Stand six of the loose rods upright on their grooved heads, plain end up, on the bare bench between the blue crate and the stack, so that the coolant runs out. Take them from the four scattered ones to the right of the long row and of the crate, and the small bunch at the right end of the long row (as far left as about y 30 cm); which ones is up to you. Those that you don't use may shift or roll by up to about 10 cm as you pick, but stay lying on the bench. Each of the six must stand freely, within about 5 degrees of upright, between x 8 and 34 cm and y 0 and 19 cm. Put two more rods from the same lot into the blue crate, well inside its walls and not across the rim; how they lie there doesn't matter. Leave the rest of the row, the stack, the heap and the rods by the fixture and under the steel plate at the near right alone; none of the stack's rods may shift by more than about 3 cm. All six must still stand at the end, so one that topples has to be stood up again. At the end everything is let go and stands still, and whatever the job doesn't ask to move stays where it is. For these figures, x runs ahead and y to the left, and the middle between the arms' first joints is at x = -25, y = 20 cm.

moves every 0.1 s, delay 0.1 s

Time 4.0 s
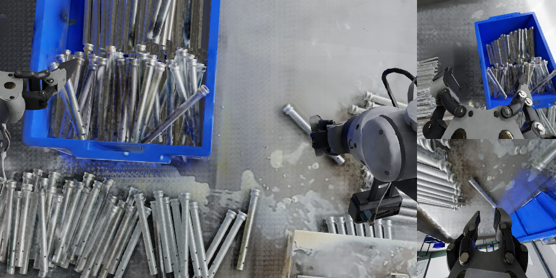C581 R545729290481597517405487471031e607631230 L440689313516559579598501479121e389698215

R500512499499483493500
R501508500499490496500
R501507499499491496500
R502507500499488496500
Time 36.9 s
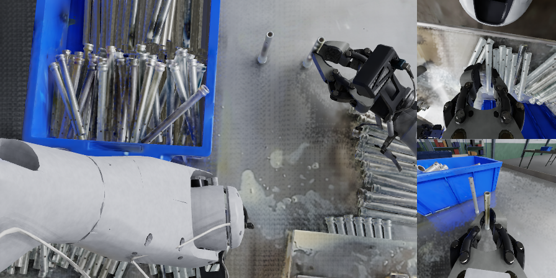C581 R537721323420507560560500580010e607662231 L496741250502599487400500491011e450613259

L500499500500500500490
L500499500500500500490
L500499500500500500490
hold
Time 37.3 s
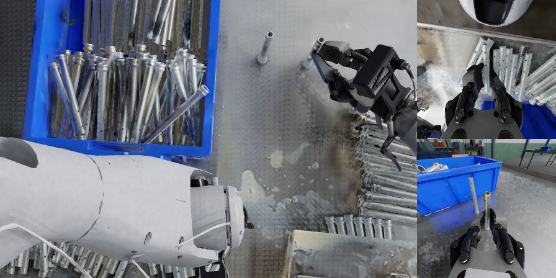C581 R537721323420507560560500580010e607662231 L496740250502599488400500491011e449613259

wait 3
R500500500500500500525 L500496500
R500500500500500500525 L500492500
R505498496500500500520 L495482502
R509496492 L490474503501500499490
R512493485501499498487 L485470506
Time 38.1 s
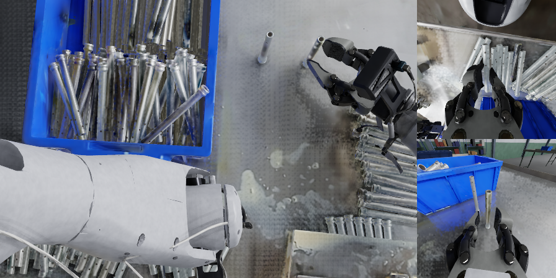C581 R538721322420507560560500580033e608661230 L495735250502599488400500491011e446610258

R511491479501497496486 L482470506502501499490
R510491480501497496491 L482472506
R505491478501496494500 L481472506502501499490
R500492475501494492500 L479472507503501499490
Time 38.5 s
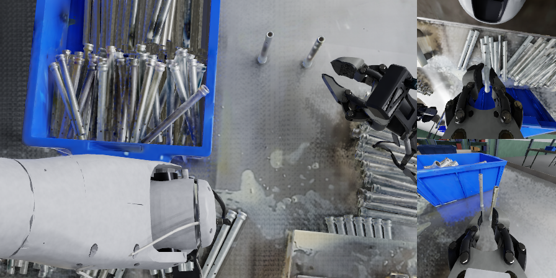C581 R541720314418512556556495583021e613657224 L487724252503599490400502492011e436600253

R499491474502494492500 L477471507503501499490
R500492484502496495500e509496482 L485481505
R499493482502496494500e509496480 L485482507502500499490e485483481
R497492476502494492500 L480477508e481480476
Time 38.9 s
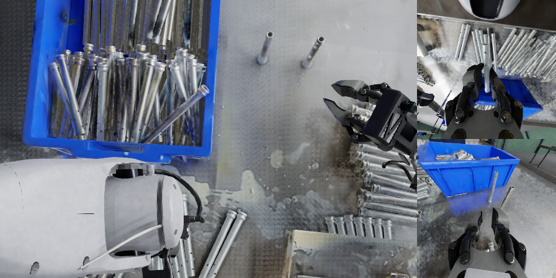C581 R541718304416520550548488587021e617653217 L480714254504600493400503494011e426593246

R497490472502493491500 L477472511503500499490
R497489469503492490500 L480476519504500499490
R496489466503492489500 L483480525503501499490
R497490473502494491500 L488484523502500499490
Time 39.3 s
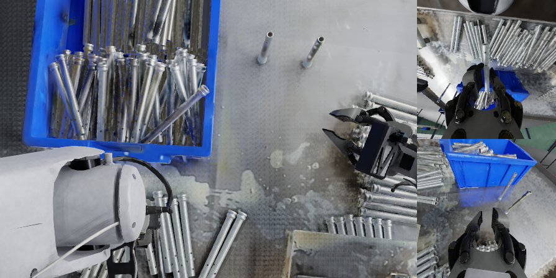C581 R540717291414531541536479591021e621651208 L472705259504600496400504495011e417587238

R496490476502494492500 L493490528503499499490e499495492
R496491474502493491500 L495494534503500499490e506497498
R495490472502493491500 L494496538503500499490
R492492475503493491500 L496497537502500499490
